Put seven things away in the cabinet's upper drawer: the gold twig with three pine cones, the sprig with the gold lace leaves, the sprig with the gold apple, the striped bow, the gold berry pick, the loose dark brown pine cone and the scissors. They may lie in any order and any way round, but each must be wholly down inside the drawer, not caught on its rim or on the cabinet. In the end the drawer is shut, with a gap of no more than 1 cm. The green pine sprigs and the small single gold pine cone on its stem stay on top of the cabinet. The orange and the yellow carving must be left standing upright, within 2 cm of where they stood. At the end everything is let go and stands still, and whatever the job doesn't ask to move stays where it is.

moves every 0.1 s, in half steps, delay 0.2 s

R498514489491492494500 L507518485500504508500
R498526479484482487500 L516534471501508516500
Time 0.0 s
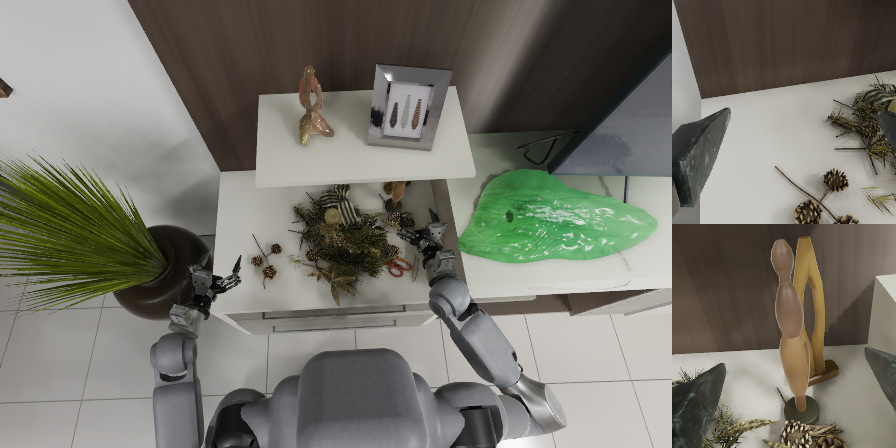C566 R554756373483527595599501517088e620764233 L417754338522524595597501477088e410765182

R502540468476470477500e590384510 L527562446496512528500e508438428
R505556456467462469500e604344523 L538580432497516536500e514422417
R513560456465460462500 L544592425496518538500
R511558457464460464500 L542592423496518538500
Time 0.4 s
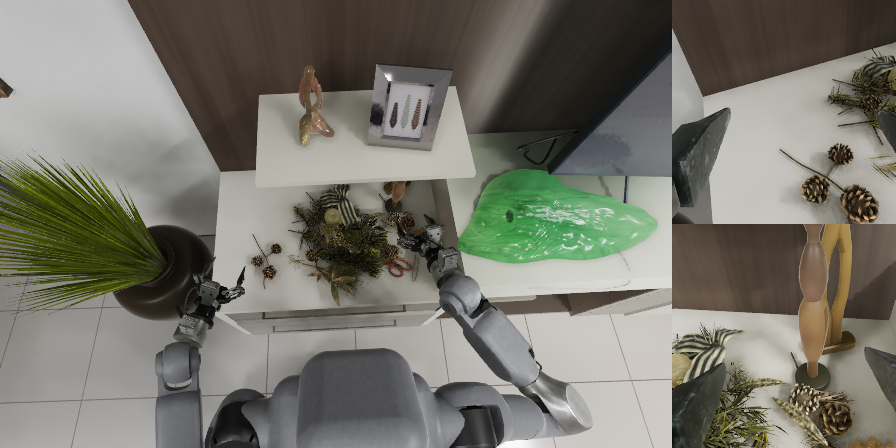C566 R551764367471543585594496534088e630751235 L420762331523527593594518471088e412757173

R510556459464460466500e548314567 L544594421495520538500
R517560456470460467500e524338562 L544594421494520540500
R518540471476474475500e509380547 L528556453498510522500
R526550462473468472500e501372557 L527554454498510522500
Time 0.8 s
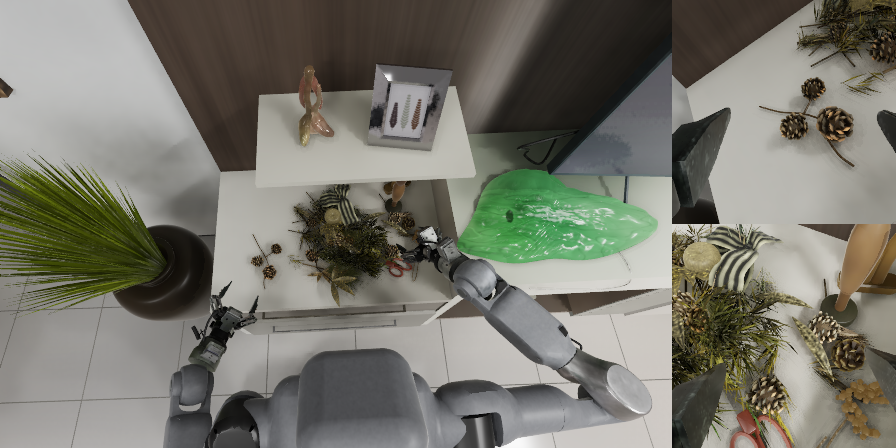C566 R550775358461568563578489561088e642722244 L428780316526536589579544459088e417743160

R526538471473476474500e494366562 L516538471498508518500
R531554457462466464500e473324595 L525556458496512522500
R536572442452454454500e448292628 L527572448498516538488
R551586429442442442500e420270655 L533588439496516540488
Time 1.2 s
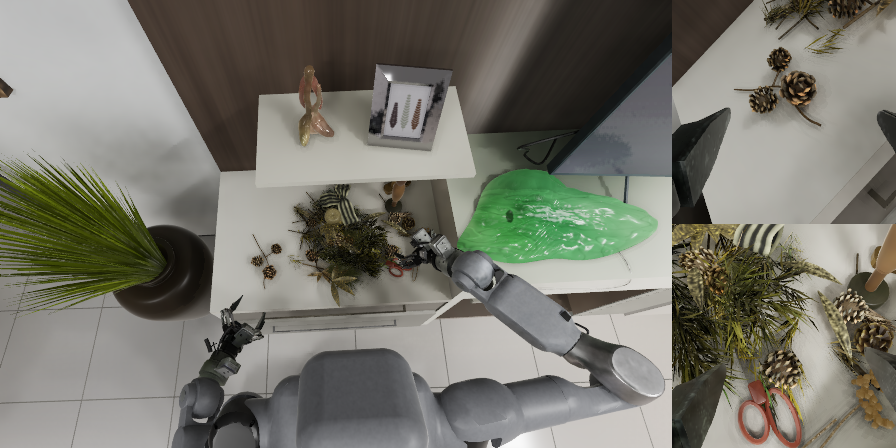C566 R548780354459575553570488570088e643711251 L432789308526541587570554453088e421737155

R578582436445444436500e404264652 L531584447494518542473
R610572449452450433500e391270635 L526582452494518542479
R627542478469470443500e407302589 L524582454495518544467
R613512506485488460500e430354543 L524588452495518548477
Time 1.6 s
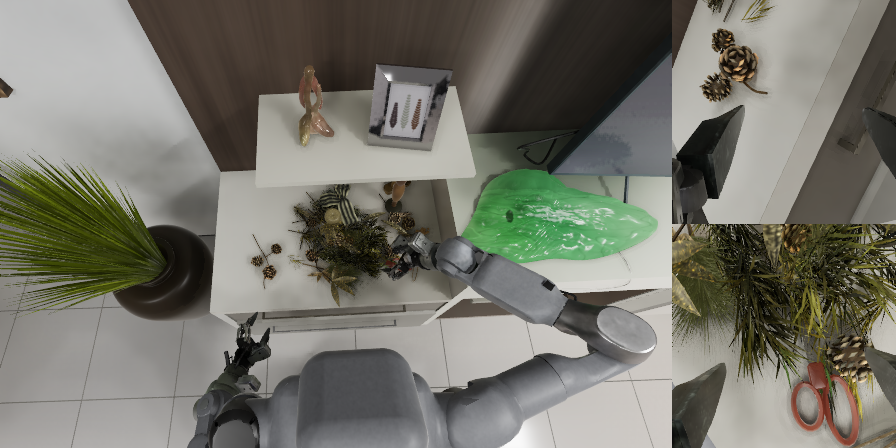C566 R537792343458588522546500589088e636696270 L437807297522552583538574444068e425732151

R559492520500500482500 L522572462495514536476
R514498503 L520554471495510524486e487500504
L509528485497506514492e485500505
Re487480504 L507508495
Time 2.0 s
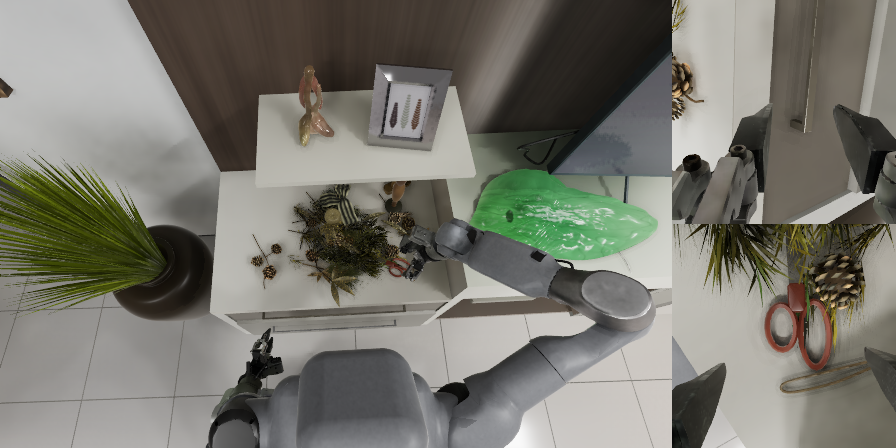C566 R552795342476597510538500593088e625673280 L441822289514560579507579439036e427732151

Re487480504
hold
hold
hold
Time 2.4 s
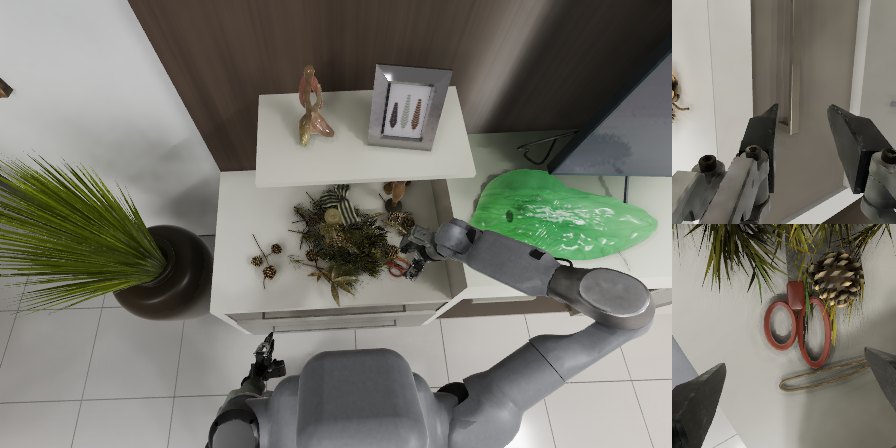C566 R552795342476597509538500593088e623671281 L442824288513561578504579438031e426732151

hold
R498516502 L505510515
R497532505502502502500 L508522530
R495560505 L515536550
R493576505e459506553 L516546562502498500500
R493572503498502500500e452498556 L515542560
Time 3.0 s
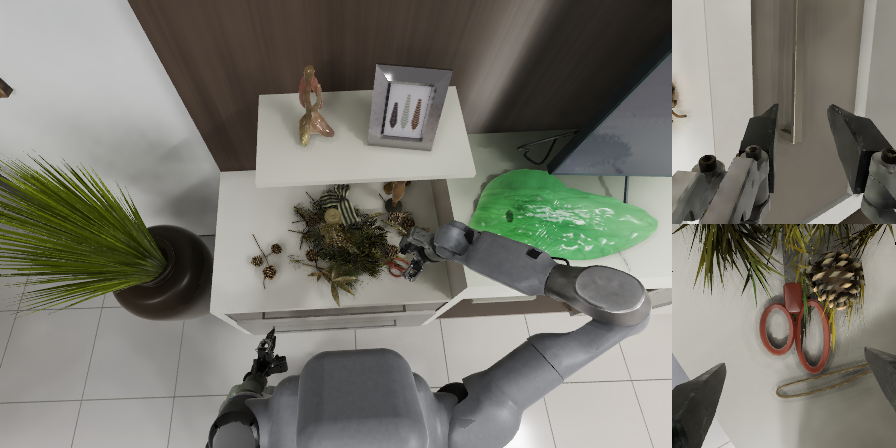C566 R552799343476596511538499592088e622672283 L443827292513561578503579438031e425738154

R504560501 L513540549e490562541
R498550502 L507530534e485540532
R494544501 L506522522
R491532502e474504527 L502514509
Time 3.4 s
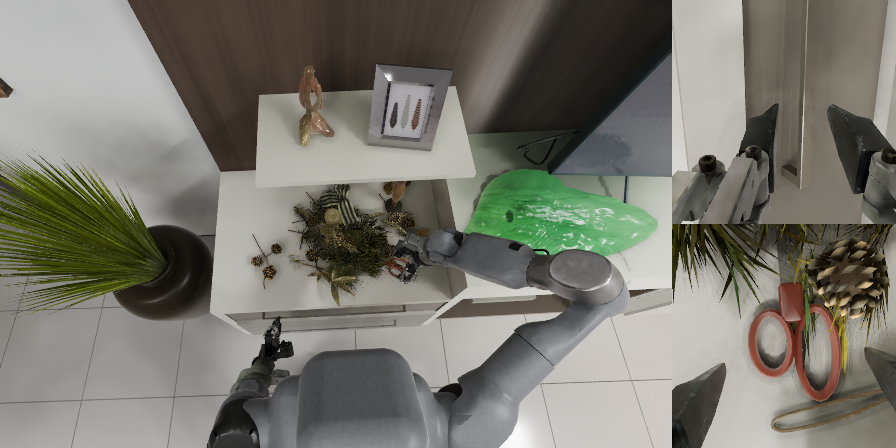C566 R550811344476596511539499592088e616673291 L445834302512560579503579439031e425751161

R494522501e473496523 L500506502
R502514500 L500504498
R504508499
R502504500
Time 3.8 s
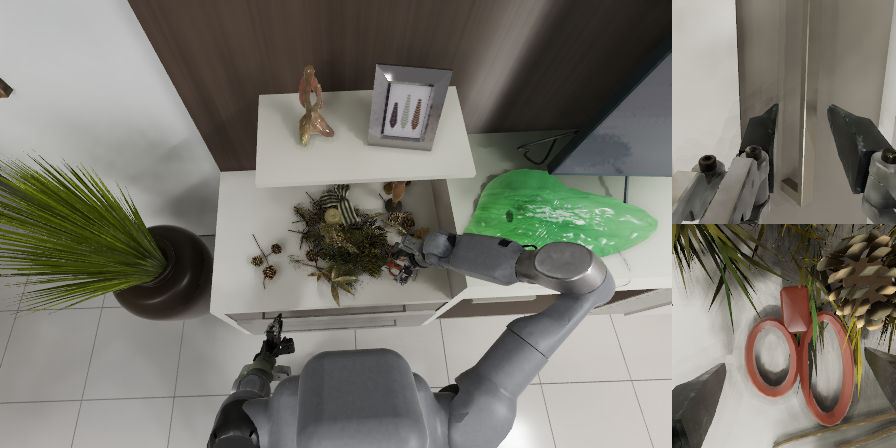C566 R548817344475596511539500592088e612675296 L446836305513560579503579439031e424755164

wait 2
R502504500 L502504502
R500506502 L501506504
R500508502 L501508506
R498508502 L501508506
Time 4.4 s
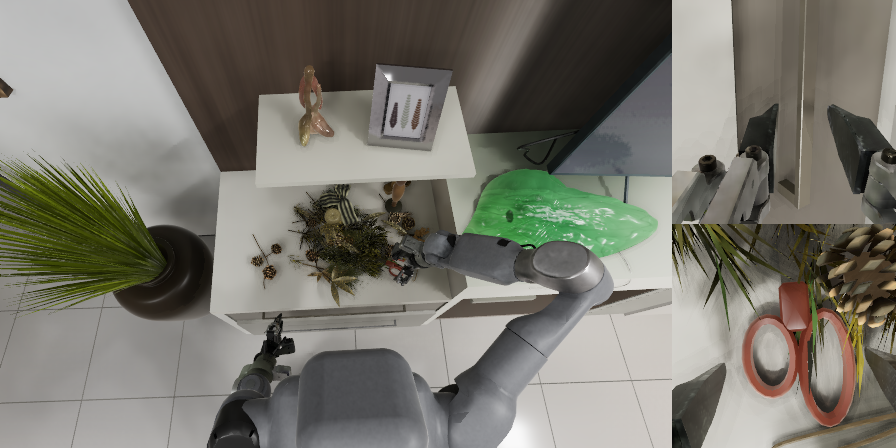C566 R549818344476596511539500592088e611675297 L446837306513560579503579439031e425755164

R498508502e485496511 L501504504
R498510502e484494511
R500500500
R500500500
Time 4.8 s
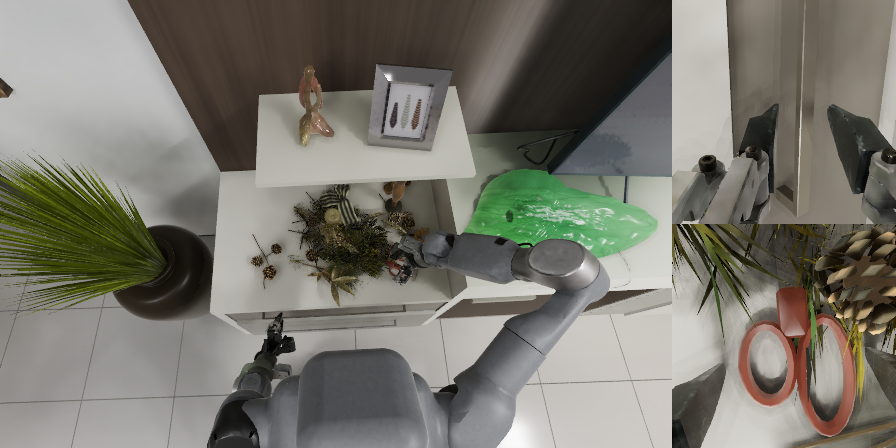C566 R548819345475596511540500592089e610675298 L446838307513560579504579439031e425756165

hold
hold
R498496500
R498492500
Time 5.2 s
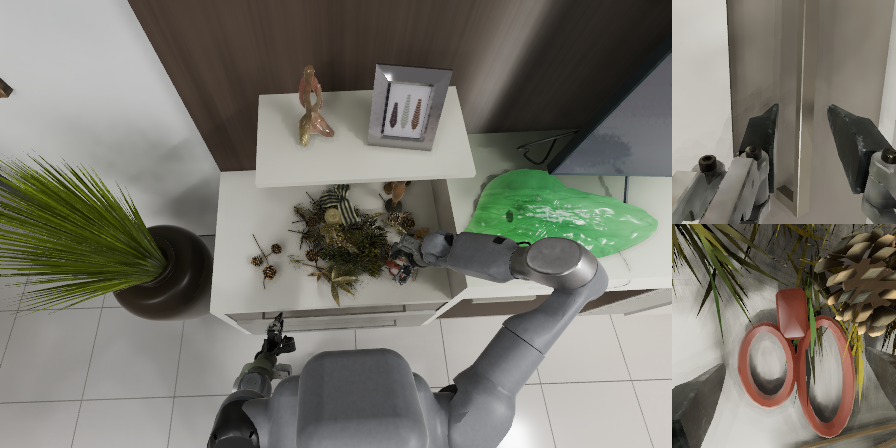C566 R548819345476596511539500592089e609675298 L446838307513560579504579439031e425756165

R498492500502500502460 L500500500500500500469
R498494502502500502460 L500500500500500500469
R500498502500500500460 L500500500500500500479
R502498498500500500460 L500500500500500500491
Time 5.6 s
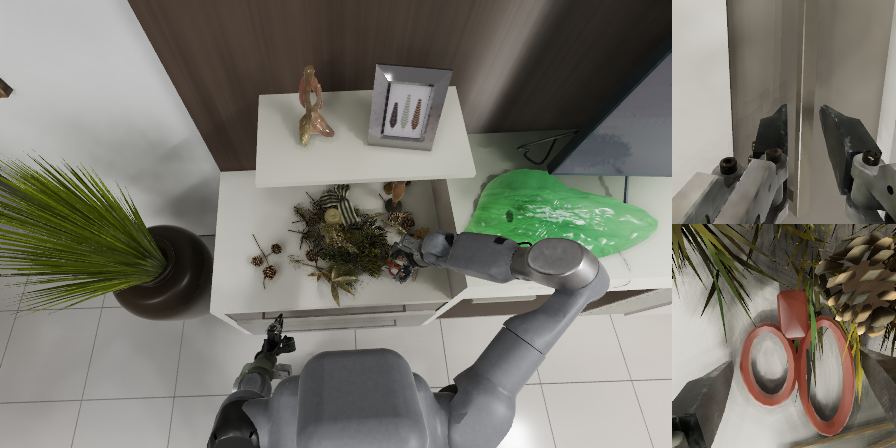C566 R548818345475596511540500592073e609675298 L446838307513560579504579439016e425756165

R502498498500500500460 L500500500500500500491
R502498498500500500460 L500500500500500500491
R516488493 L501500486
R531476488 L502500472
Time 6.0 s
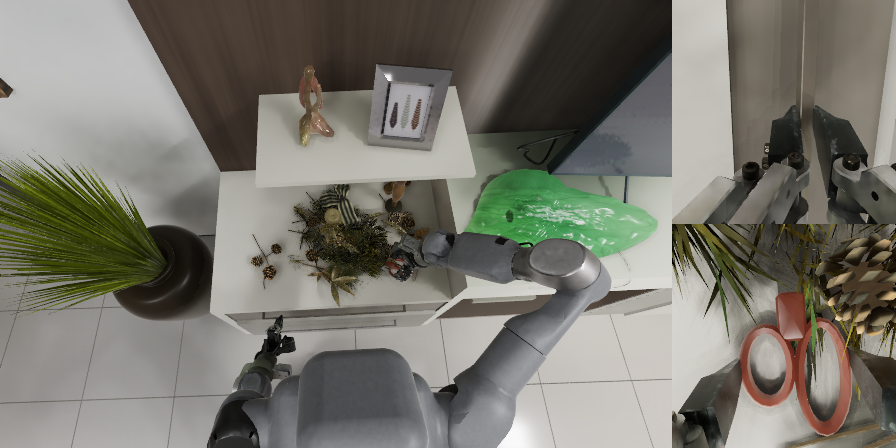C566 R548818345475596511540500592068e610674298 L446838307513560579504579439010e425756165

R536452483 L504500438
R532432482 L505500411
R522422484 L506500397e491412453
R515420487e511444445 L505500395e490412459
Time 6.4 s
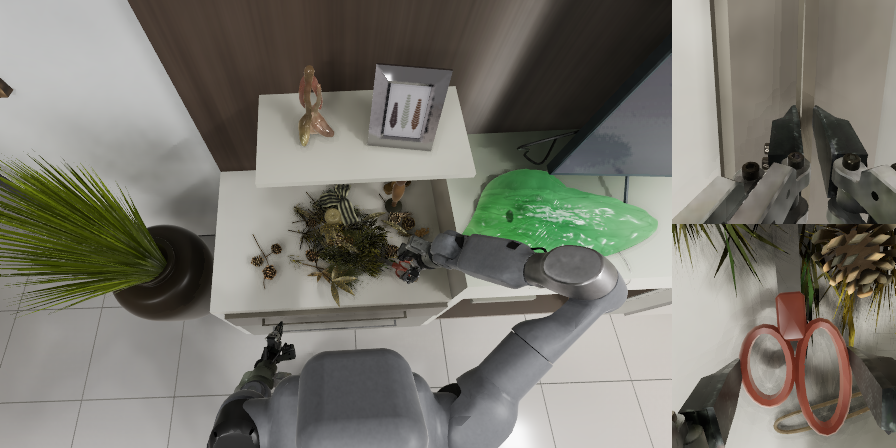C566 R553812342475596510539500592068e614670291 L447838298512560579504580439010e425750160

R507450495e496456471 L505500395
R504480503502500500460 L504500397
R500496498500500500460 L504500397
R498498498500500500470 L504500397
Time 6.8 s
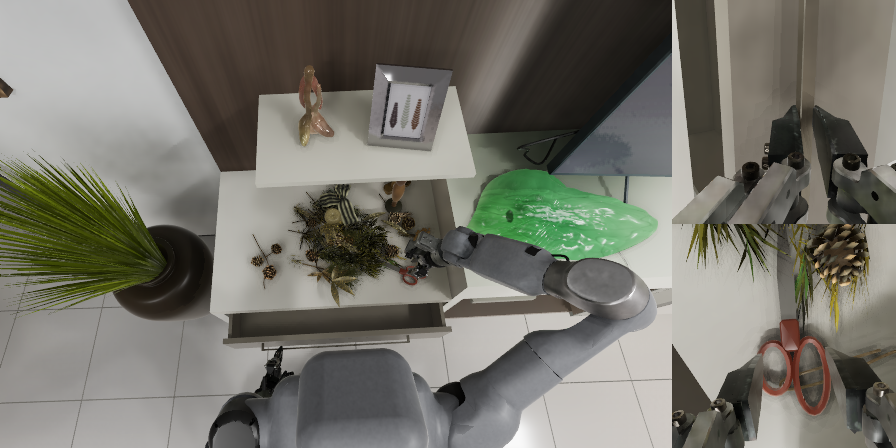C566 R556800340475596511540500592042e616662283 L448838280513560579504579439010e424735153

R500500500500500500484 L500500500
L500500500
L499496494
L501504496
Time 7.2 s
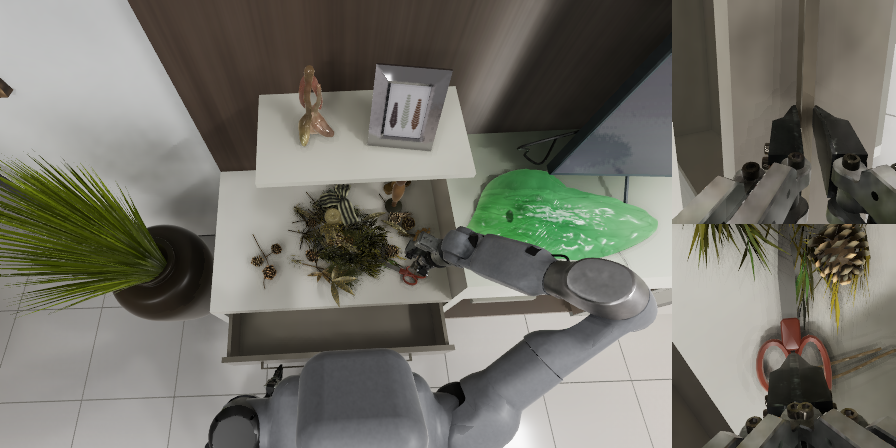C566 R556800340475596511540500592000e616662283 L449838266512560579504579439010e426723149

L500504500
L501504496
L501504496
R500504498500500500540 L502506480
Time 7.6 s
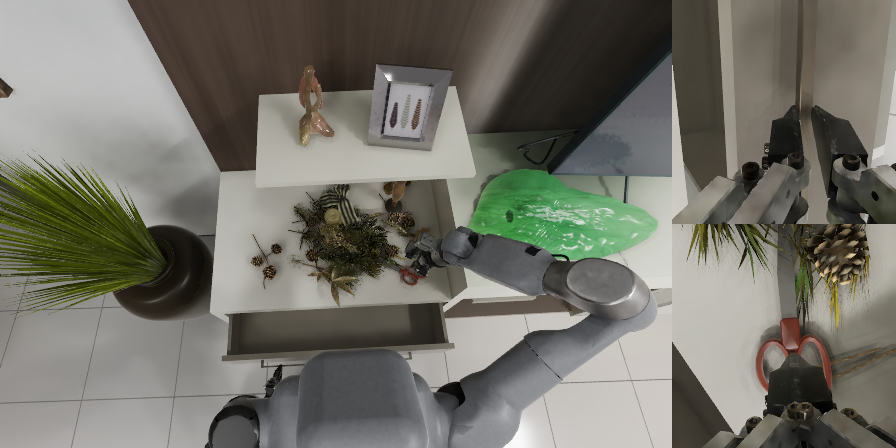C566 R556800340475596511540500592000e616662283 L449837265512560579504579439010e426722148

R503506496500500500540 L504506462
R507514493500500500540 L505506434
R512520492498502500540e492498509 L505506415
R513524488498502500540e490498510 L507508405
R516524491498502498535 L506508407e490458498
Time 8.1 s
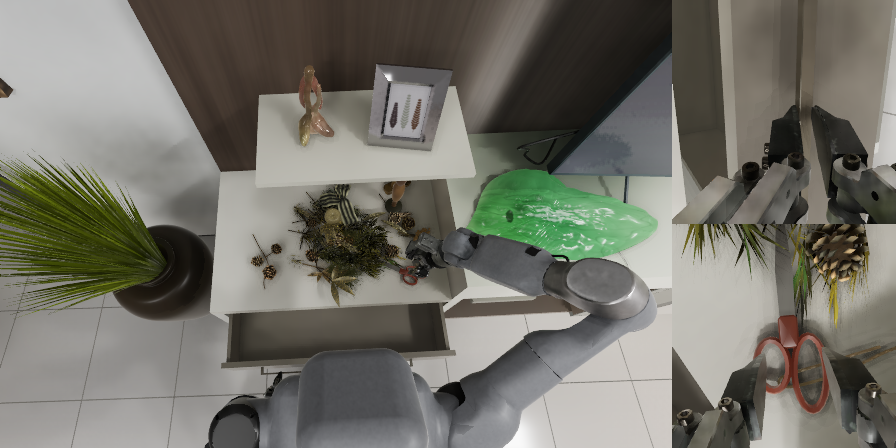C566 R557801340475596512540499592038e616662283 L449837260512559580503580440010e426719148

R515524489498502498520 L505508424e485470501
R514524491500500500508 L504508440
R512526490 L503508464
R512530490498502500500 L502508480
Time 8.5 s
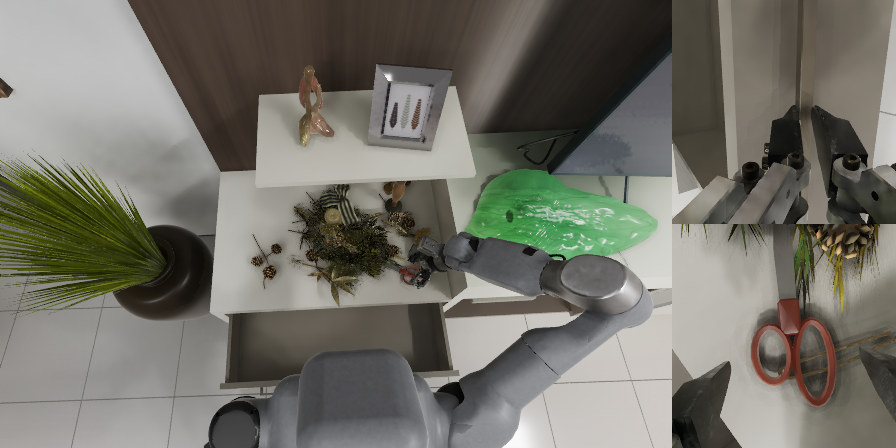C566 R559806338476596511541500591083e615663285 L450837243512559580504580440010e426711147

R505532495 L500508488
R500534498 L500508488
R494528501 L500508488
R494522501 L500508488
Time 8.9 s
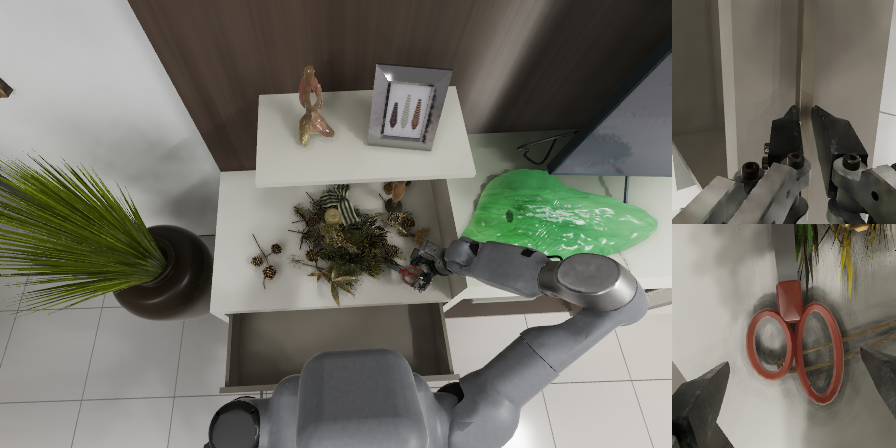C566 R561812337476597511541500591084e616666287 L450837241512559580504580440010e426710147

R493516503 L500508488
R494514501 L500508488
R494510501 L500508488
R496508501 L500508488
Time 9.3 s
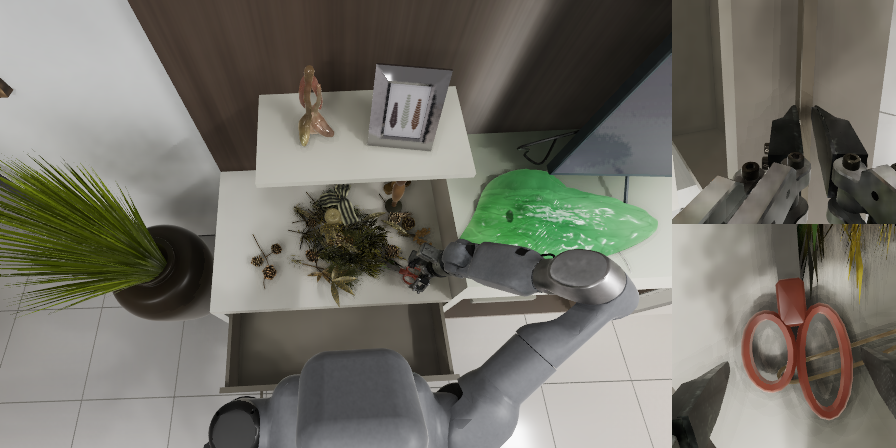C566 R561816337476597511541500591084e615668290 L450837241512559580504580440010e426710147

R498504502500500500460 L500508488
R498500502500500500460 L500508488
R495498495500500500460 L500508488
R492500488498500502460 L500508488
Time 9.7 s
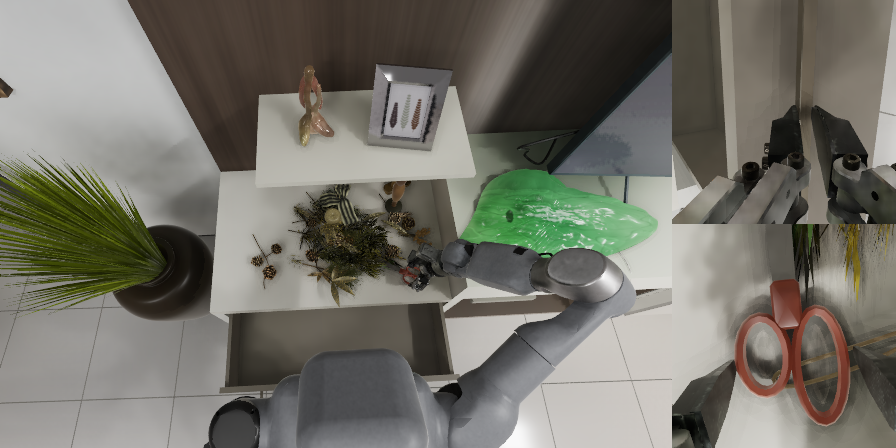C566 R561817338477597511542500591076e614669290 L450837241512559580504580440010e426710147

R492500488498500502460 L500508488
R492502488498500502460 L500508488
R503496486 L500508488
R512490482 L500508488
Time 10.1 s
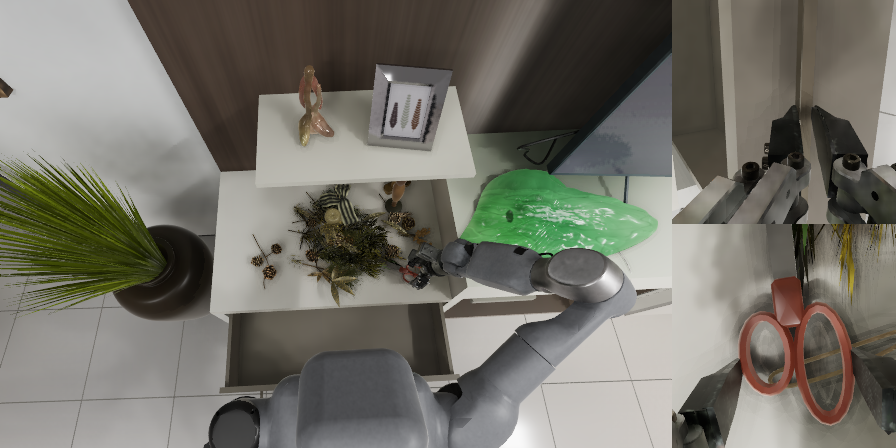C566 R561817338477597512542499591068e614669290 L450837241512559580504580440010e426710147

R524476482 L500508488
R530462484 L500508488
R528442483 L500508488
R520426484e529464428 L500508488
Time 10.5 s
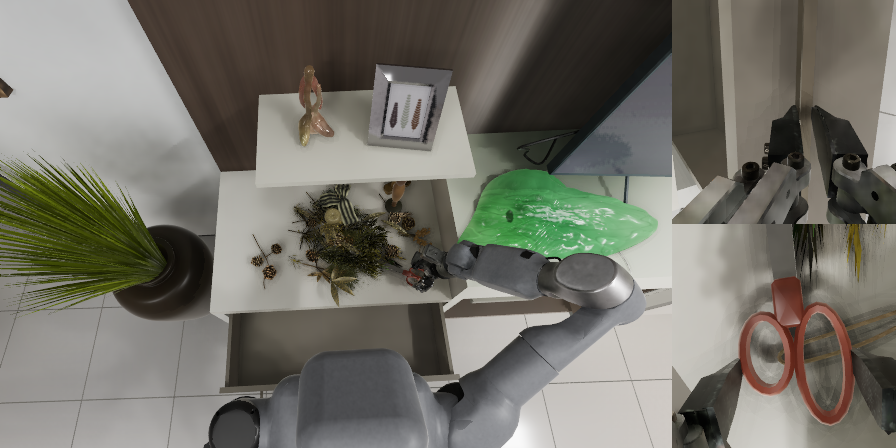C566 R564814335477597510542500591068e617666286 L450837241512559580504580440010e426710147

R510432490e523470437 L500508488
R505446495 L500508488
R503472496 L500508488
R500490500 L500508488
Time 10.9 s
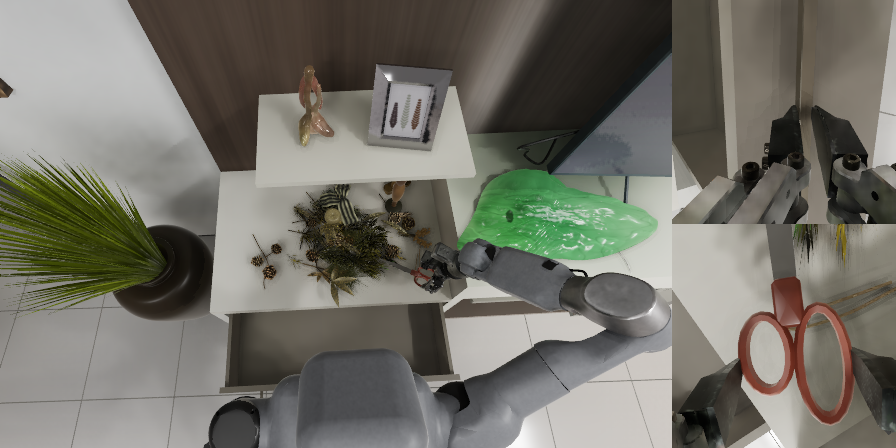C566 R568802331477597510542500591068e621661275 L450837241512559580504580440010e426710147

L500508488
L500508488
L500508488
L500508488
L500508488
L500508488
R490508478500490500490 L500508488498500500521
R480518455500478500490 L500508488498500500521
R463524427498470502490 L500508490498500500517
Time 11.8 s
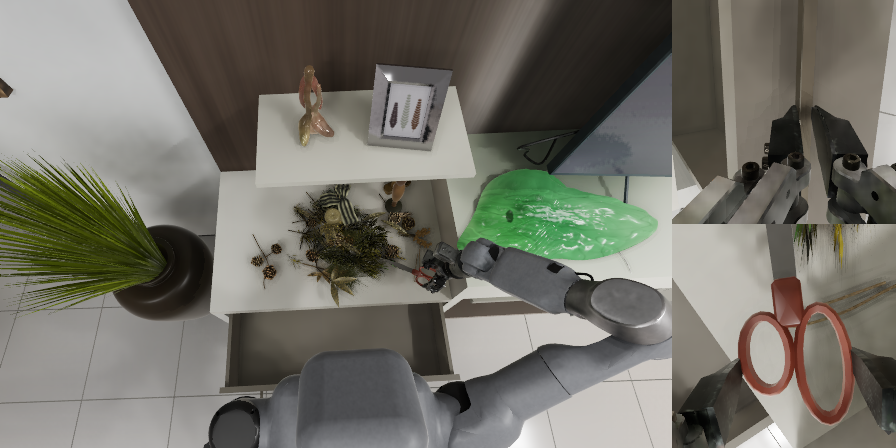C566 R568799331476597511542500591068e622659272 L450837241512559580504580440010e426710147

R459530410496466501490 L500500500500500500506
R449528390493462505490e509518504 L499484485
R445524379489460506490e513524505 L496470469
R433520366484458509490 L489458465497496493500
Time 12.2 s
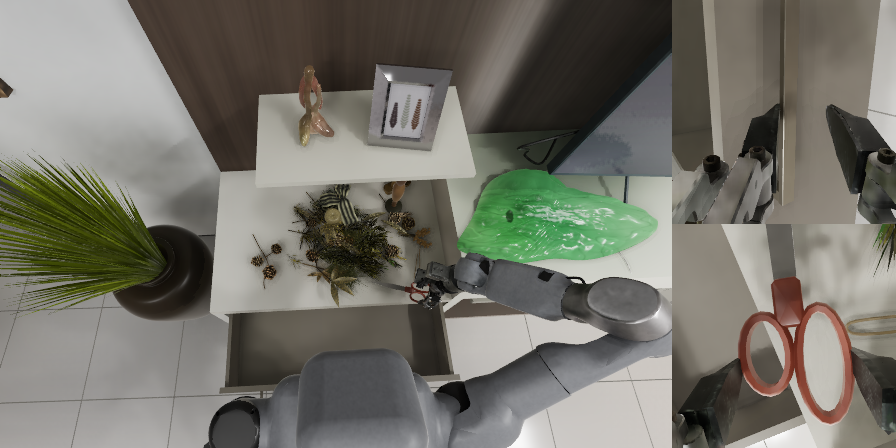C566 R562804317475597505519500598068e621659274 L450838239512560579504579439030e425709147

R430516362484456509490 L485448475493494486500
R438520369486462507490 L480434508487486471500e451420523
R444524381489466506490e486532548 L478426536482476458500
R461550411498476502490e488556561 L481422564482476456500
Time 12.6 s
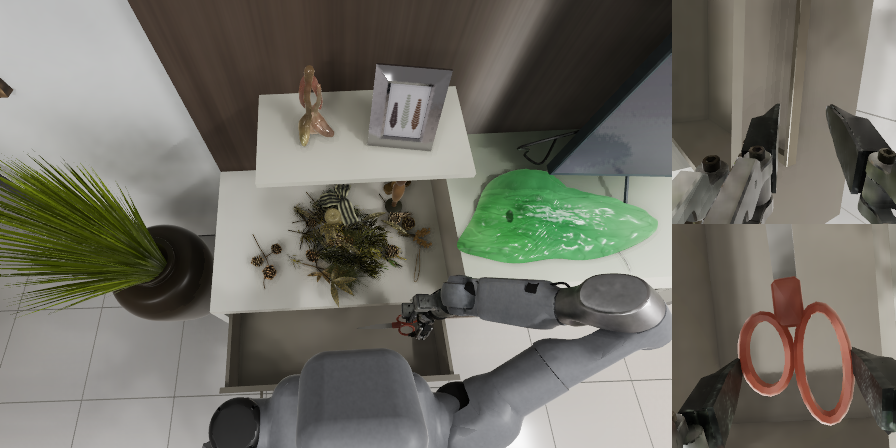C566 R550808292471595489489508599068e621663278 L448830233514563577514575436030e422697148

R471574439504486499490 L482428570482478458500
R486602458509496498490 L482436588481480462500
R493618474513502496490 L482444600478482465500
R500630478507504495490 L486450622482488458500e467520514
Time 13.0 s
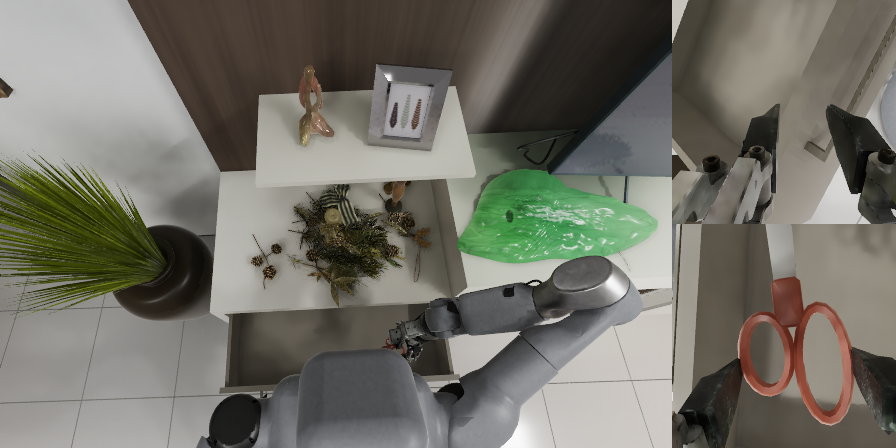C566 R543820279473595488475505597068e617674290 L443818242521570569549554431030e411684155

R498634477500500498490 L486460632487492455500e462564507
R499636485 L473464646481486464500
R498634487 L474472642467482471500
R500600492 L486466644465474483500e416622565
